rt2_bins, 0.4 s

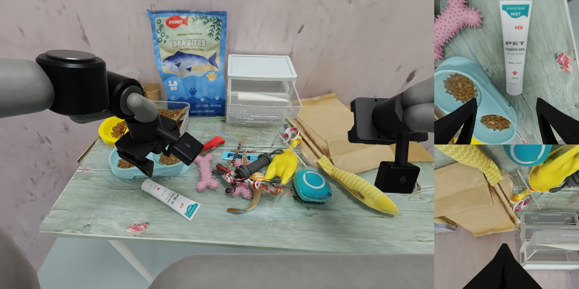R 369 -202 199, 57 -3 -82, 6 100 0, 0. L 356 191 123, 3 0 -100, -88 47 -2, 59. Base. Camera 65 61 478, 70 0 -72, 0 -100 0

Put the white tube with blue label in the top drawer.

0 128 128 128 128 128 128 255 122 132 73 127 130 128 101 128 128 128
